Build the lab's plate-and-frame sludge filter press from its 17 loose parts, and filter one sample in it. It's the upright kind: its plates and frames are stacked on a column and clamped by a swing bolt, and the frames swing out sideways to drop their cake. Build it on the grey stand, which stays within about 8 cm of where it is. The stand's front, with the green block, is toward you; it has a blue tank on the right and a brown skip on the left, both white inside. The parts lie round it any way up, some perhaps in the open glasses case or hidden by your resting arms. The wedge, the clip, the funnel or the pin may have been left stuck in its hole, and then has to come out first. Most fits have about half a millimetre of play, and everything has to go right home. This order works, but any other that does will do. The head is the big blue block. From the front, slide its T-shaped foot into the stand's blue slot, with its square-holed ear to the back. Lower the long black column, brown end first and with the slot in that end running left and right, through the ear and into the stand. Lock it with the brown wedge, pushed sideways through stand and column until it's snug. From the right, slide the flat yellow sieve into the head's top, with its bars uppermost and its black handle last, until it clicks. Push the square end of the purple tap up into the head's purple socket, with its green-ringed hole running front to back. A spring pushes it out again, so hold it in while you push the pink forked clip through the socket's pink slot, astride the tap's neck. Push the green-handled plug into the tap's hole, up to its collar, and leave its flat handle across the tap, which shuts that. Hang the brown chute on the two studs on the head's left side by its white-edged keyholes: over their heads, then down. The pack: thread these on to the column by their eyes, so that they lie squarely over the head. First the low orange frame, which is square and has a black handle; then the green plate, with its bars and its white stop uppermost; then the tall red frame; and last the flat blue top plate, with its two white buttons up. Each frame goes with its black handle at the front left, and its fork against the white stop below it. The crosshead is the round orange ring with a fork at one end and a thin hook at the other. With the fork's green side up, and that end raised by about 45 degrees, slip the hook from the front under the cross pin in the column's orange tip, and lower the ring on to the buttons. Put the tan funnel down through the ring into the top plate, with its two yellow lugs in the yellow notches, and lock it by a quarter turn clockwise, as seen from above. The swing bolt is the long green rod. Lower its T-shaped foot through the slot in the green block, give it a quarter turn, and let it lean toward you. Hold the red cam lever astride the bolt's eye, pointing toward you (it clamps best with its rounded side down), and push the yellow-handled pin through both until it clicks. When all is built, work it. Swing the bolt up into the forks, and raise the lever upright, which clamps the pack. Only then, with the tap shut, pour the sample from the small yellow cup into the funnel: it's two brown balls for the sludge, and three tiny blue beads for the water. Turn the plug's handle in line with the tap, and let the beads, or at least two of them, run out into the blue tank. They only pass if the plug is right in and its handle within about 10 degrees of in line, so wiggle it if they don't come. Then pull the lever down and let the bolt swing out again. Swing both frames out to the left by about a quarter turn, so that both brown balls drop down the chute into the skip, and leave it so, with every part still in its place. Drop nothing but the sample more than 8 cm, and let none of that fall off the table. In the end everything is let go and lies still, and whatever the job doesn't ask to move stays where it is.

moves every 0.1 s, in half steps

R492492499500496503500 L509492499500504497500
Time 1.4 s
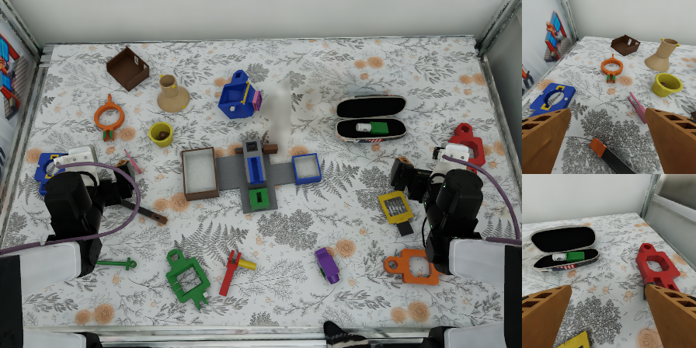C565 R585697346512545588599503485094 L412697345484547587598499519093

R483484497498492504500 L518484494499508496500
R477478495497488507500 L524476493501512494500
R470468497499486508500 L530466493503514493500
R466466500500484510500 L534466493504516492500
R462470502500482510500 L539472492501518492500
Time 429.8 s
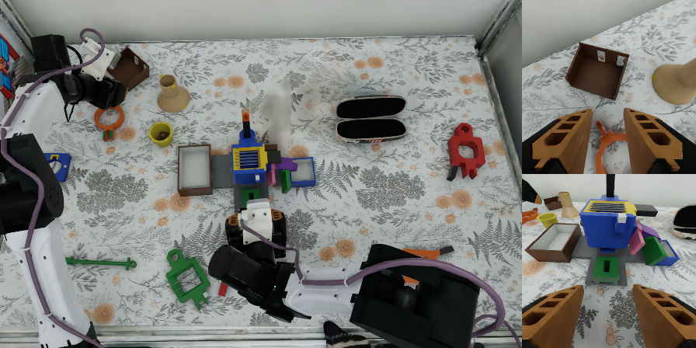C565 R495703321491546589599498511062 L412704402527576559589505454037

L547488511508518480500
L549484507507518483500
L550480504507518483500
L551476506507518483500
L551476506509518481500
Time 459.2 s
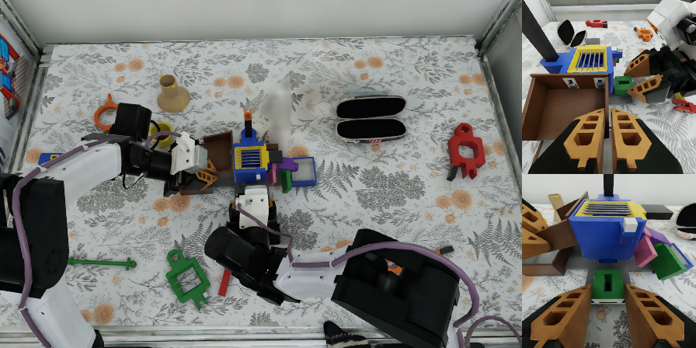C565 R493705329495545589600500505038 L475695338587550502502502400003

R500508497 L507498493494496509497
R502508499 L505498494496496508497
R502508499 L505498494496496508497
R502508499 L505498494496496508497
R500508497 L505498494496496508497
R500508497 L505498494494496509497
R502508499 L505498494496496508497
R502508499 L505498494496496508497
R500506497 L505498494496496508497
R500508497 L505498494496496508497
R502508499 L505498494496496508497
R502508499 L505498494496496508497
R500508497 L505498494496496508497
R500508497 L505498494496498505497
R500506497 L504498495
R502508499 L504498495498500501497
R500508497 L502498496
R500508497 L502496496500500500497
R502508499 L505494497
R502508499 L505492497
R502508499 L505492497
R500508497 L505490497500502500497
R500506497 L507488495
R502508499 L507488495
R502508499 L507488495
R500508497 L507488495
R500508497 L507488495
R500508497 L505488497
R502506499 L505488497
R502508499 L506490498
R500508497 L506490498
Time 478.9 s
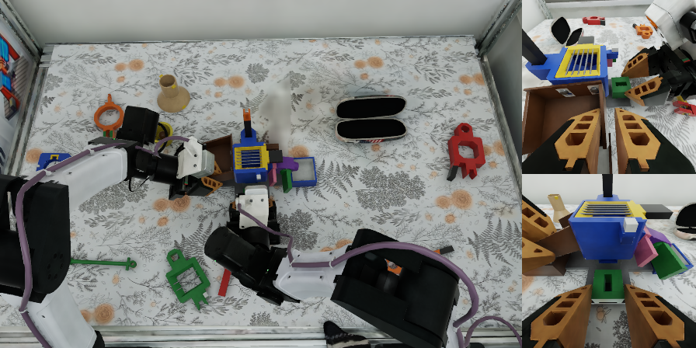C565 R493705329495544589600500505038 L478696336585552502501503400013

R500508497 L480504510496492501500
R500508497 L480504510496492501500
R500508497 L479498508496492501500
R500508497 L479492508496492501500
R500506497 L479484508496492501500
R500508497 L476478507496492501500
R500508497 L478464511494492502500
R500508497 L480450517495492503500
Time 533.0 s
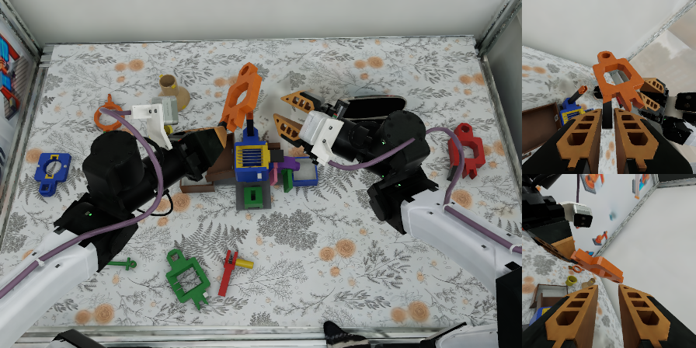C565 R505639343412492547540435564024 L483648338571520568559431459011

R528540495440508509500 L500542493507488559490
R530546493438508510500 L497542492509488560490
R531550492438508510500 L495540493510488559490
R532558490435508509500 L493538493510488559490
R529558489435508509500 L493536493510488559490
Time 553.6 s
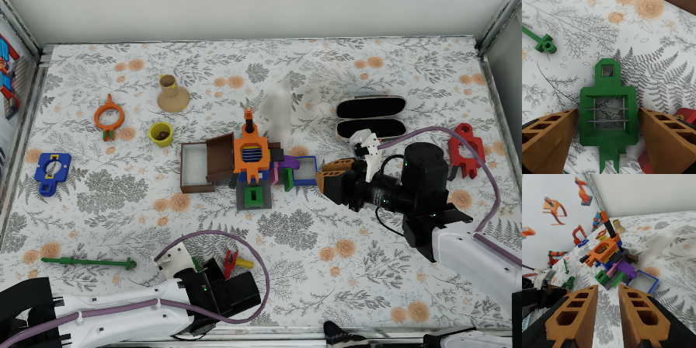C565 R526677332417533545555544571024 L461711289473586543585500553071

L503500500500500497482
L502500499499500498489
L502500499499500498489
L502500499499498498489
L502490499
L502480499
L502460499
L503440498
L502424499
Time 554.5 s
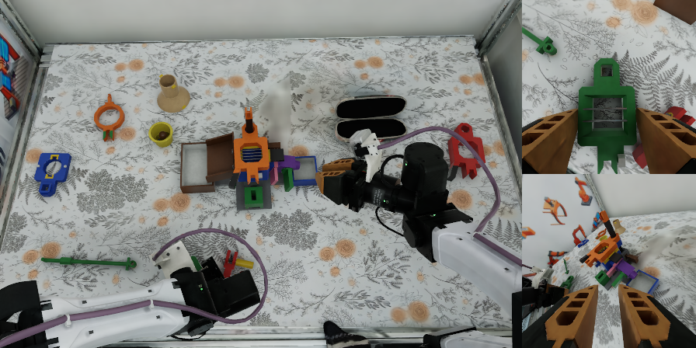C565 R526677332417533545555544571024 L462708289476586544585497553067

L498418497
L490438493496500508490
L483460490495500511490
L480474490495500511490
L487476492496500508490
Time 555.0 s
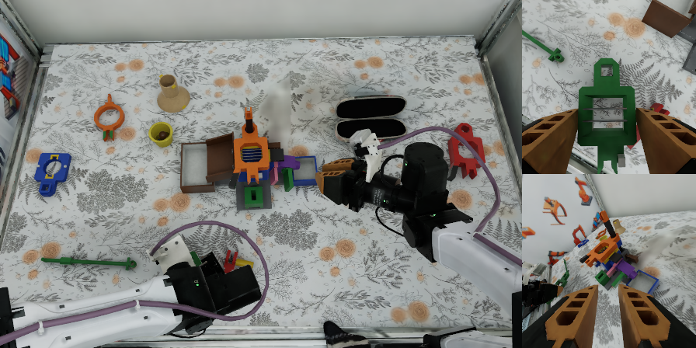C565 R526677332417533545555544571024 L462702289476586544585497553067

L490478493497500507490
L491478494
L492480496
L492484496
L492492496
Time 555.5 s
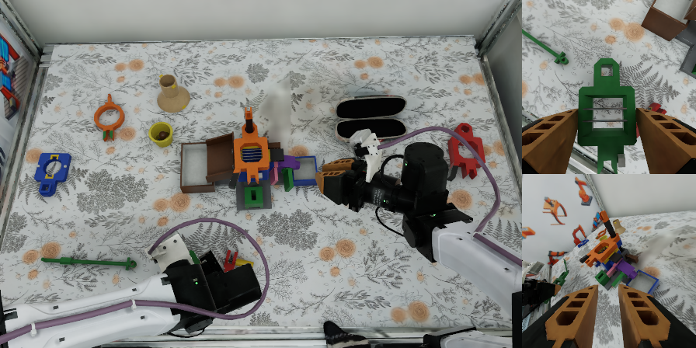C565 R526677332417533545555544571024 L462699289474586544585498553067

L492498496
L494500499
hold
hold
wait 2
L515462524502506499490
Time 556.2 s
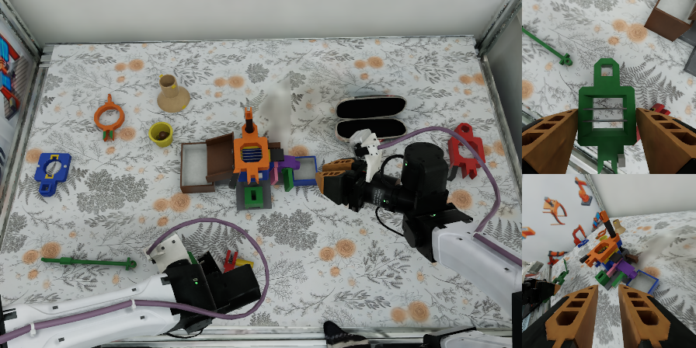C565 R526677332417533545555544571024 L461699289473586543585500553067

L529424548502512499490
L542398573502520499490
L543394585500526503490
L537408586498532511490
L540420590496536515490
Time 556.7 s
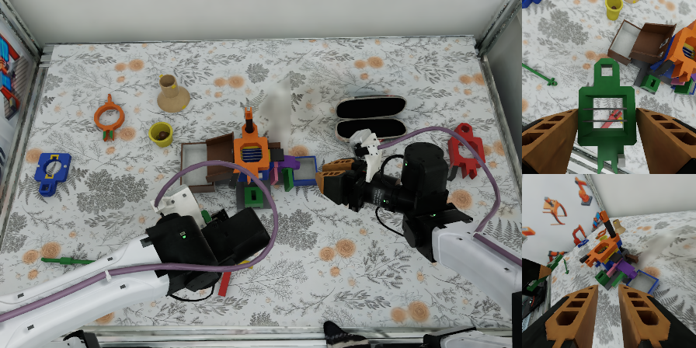C565 R526677332417533545555544571024 L471677305483586548588491546067

L545436593494540519490
L551442596493540517490
L550456587493538515490
L549468578494536512490
L544478569493534510490
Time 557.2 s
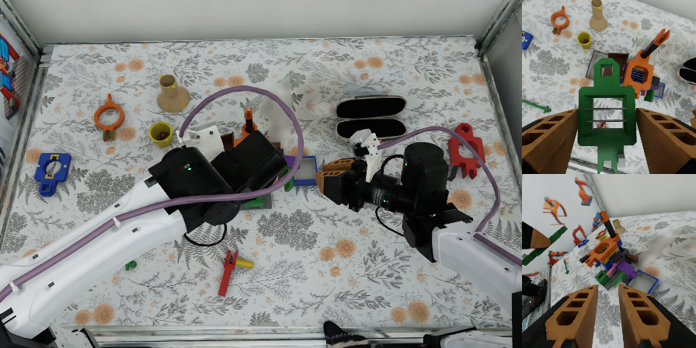C565 R526677332417533545555544571024 L479663321487585551595495532067

L536492550493526507490
L540494555495524506490
L543494560495526506490
L551490574496526505490
L544498562497522502490
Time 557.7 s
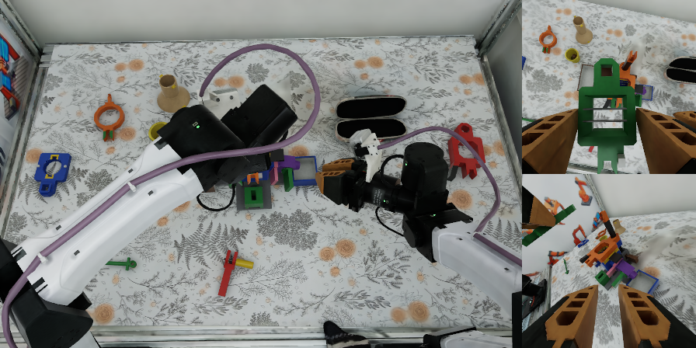C565 R526677332417533545555544571024 L485657332492585551598498519067

L540510555497520502490
L538520549495520503490
L540522553497520502490
L539524551498518501490
L534524544498516501490
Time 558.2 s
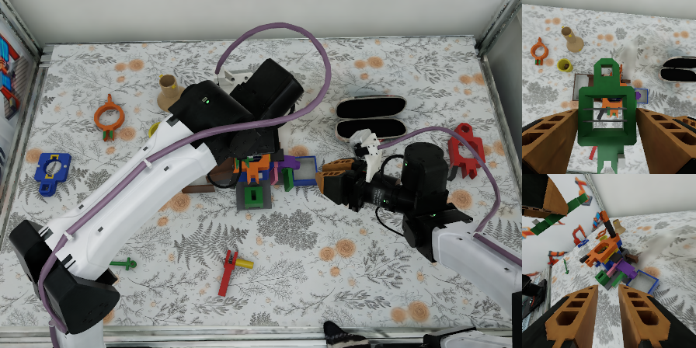C565 R526677332417533545555544571024 L490656341495586551600500510067

L533520540499514498490
L531520537499512498490
L528520532499510498490
L524528527499508498490
L523534523499506498490
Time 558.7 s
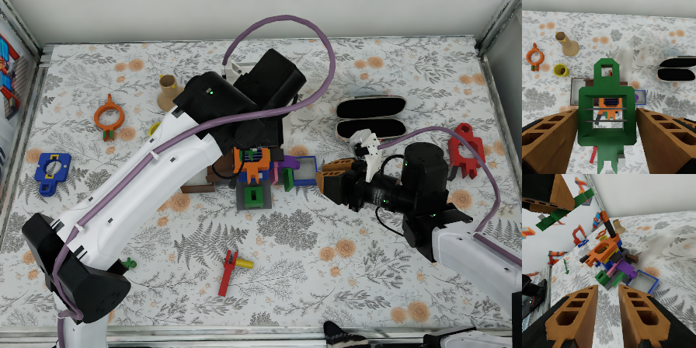C565 R526677332417533545555544571024 L491656344497586551600500506067

L521540522
L521540522
L522538524
L525528524504504495490
L524526527504504495490
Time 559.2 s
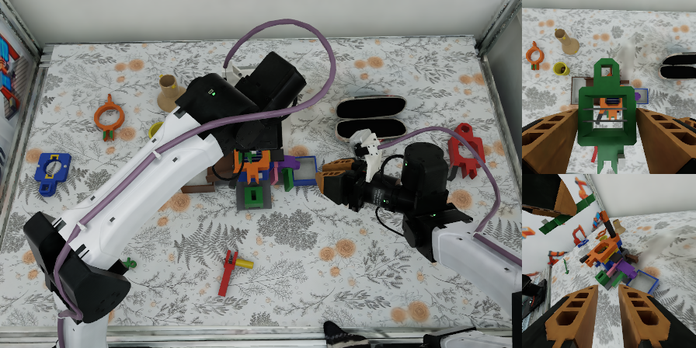C565 R526677332417533545555544571024 L491658343495587549600502506067

L524526527504504495490
L524522527504504495490
L522522524504504495490
L520518520
L517512513
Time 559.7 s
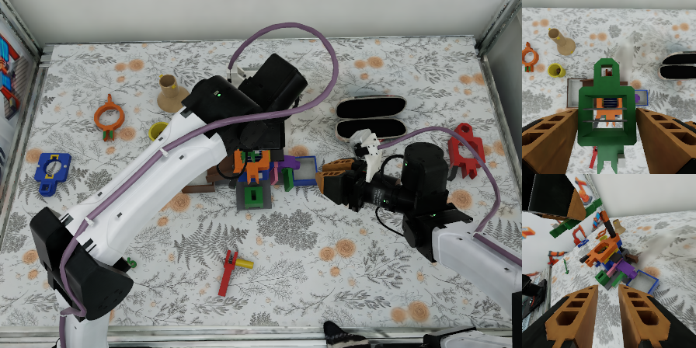C565 R526677332417533545555544571024 L493661346497587549600501504067

L511500509
L506496505
hold
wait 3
L499502498
L498504497
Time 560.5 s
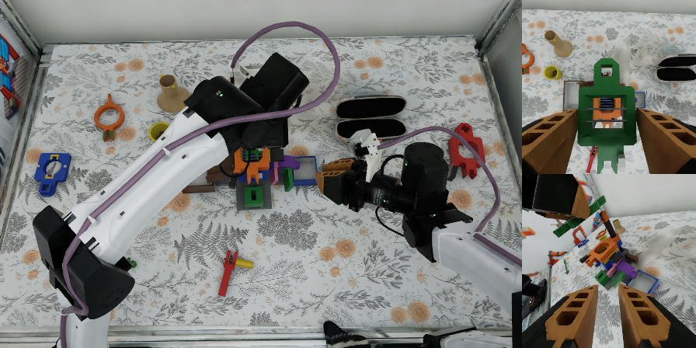C565 R526677332417533545555544571024 L494661347499586551600500503067

L496508498498498501490
L495510496
L496508498
L495510496501498502490
L496504498
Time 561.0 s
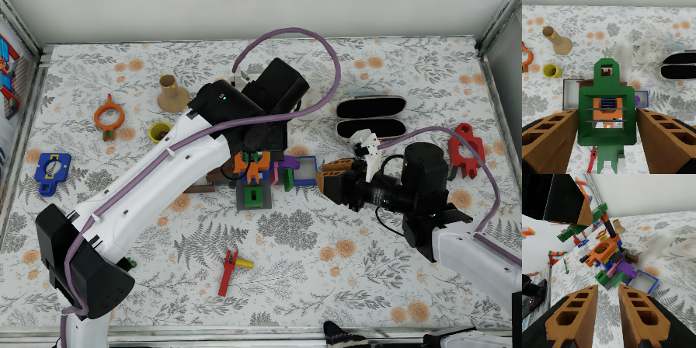C565 R526677332417533545555544571024 L494664346497587549600501503067

L497496500
L497488500
L497486500
L497486500
L497486500
L497488500
L497488500
L496488498
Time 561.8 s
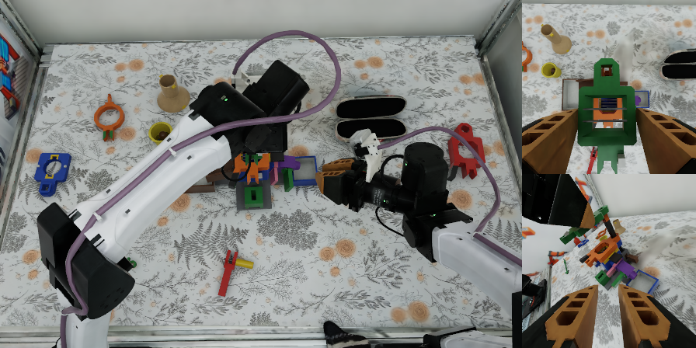C565 R526677332417533545555544571024 L494666346497587549600501503067

L494486499
L494486499
L494484499
L497486500
L497490500
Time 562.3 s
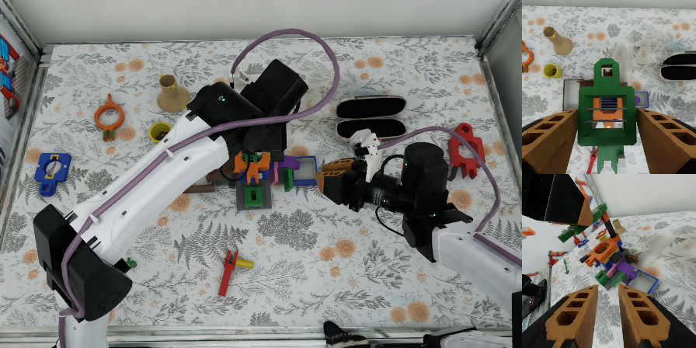C565 R526677332417533545555544571024 L493665346497587550600501504067

L497496500
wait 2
L500500500
L501502502
hold
L503502500
L503506500
L503508500
L503512500
L503516500
L501516502
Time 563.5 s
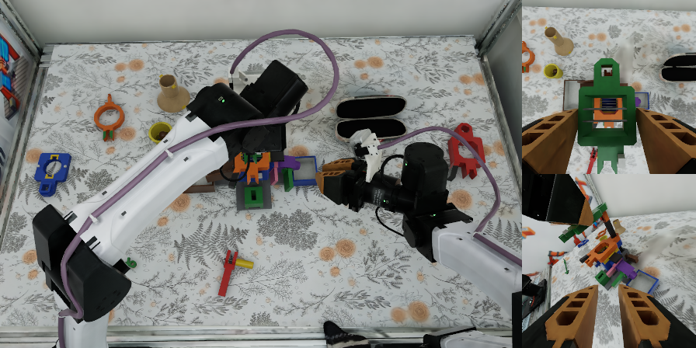C565 R526677332417533545555544571024 L493665347497586551600501505067

L501518502
L503520500496500501490
L503524500
L502522499
L503522498
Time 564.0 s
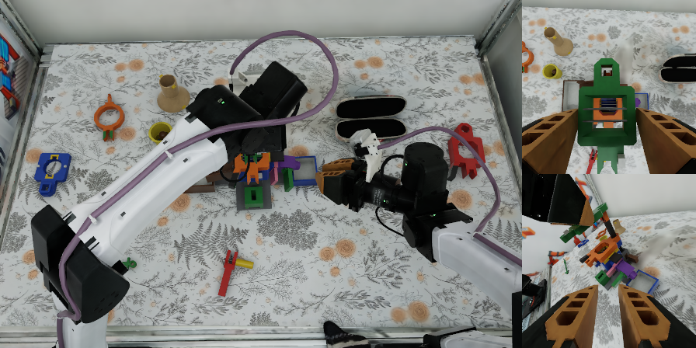C565 R526677332417533545555544571024 L493665347497586552600500505067

L503522498
L503522498
L503522498
L505520497
L503520498
L502520496
L502520496
L502520496
L500516497
L502510499
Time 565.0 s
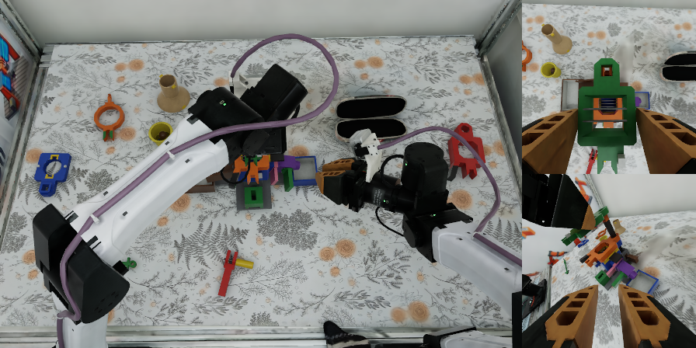C565 R526677332417533545555544571024 L493667346497586551600500505067

L503506500
L503506500
L503504500
hold
L502494499
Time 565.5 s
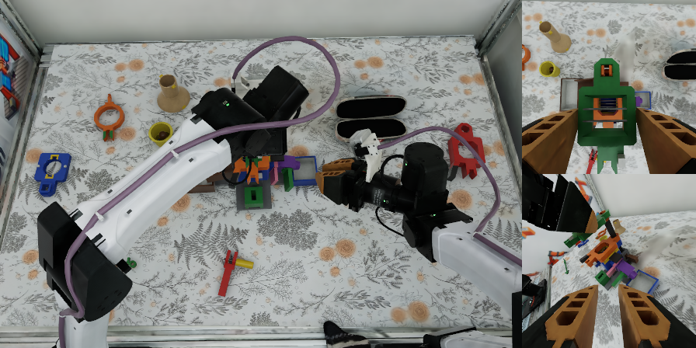C565 R526677332417533545555544571024 L494668346497587549600501504067

L502494499
L500494500
L500494500
L500494500
L500494500
L500500500
L501506502
L501512502
L501518502
L501526502
L501534502
L502534503
L504532502
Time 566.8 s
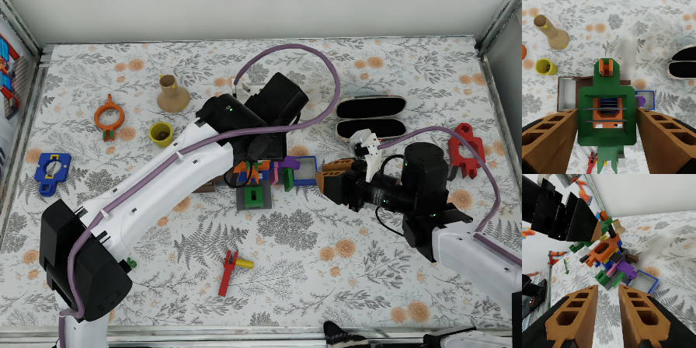C565 R526677332417533545555544571024 L494673346496587549600502504067

L504530502
L503532500
L501530502
L501526502
L501518502
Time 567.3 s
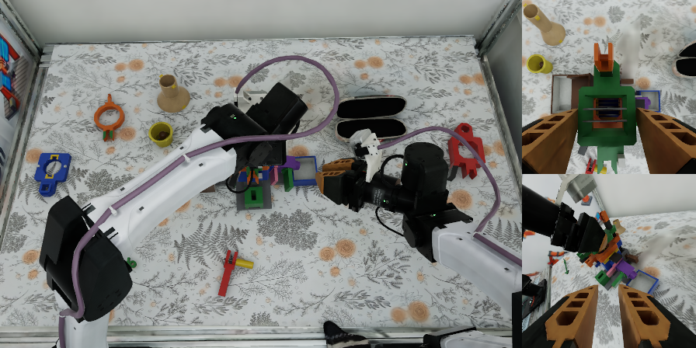C565 R526677332417533545555544571024 L494679346495587548600503505067

L501514502
L501512502
L501512502
L501510502
L501510502
